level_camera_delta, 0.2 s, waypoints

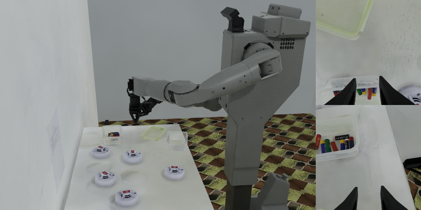R -124 775 1946, -74 67 -3, 4 9 100, 29. L -127 754 1808, 0 100 -5, 7 -5 -100, 30. Base. Camera 884, 0 34 94, 100 0 0

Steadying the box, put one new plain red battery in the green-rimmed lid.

R501501500499501500501 L501500500500500500500 B510500500
